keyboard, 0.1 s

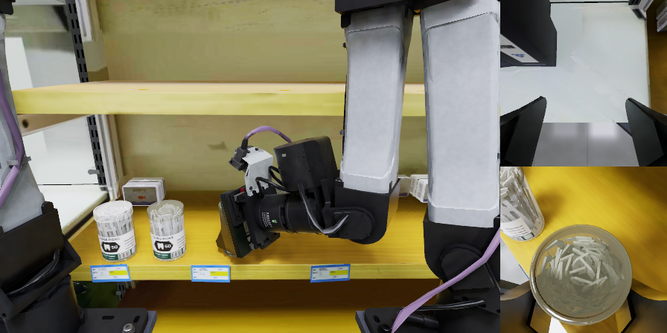R -32 267 451, -73 32 61, 64 -1 77, 56. L -499 68 436, 0 56 83, 100 0 0, 87. Camera 298, 0 30 95, 100 1 0

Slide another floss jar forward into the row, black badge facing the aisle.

R> d1 f1 s2 i1 e6 x12
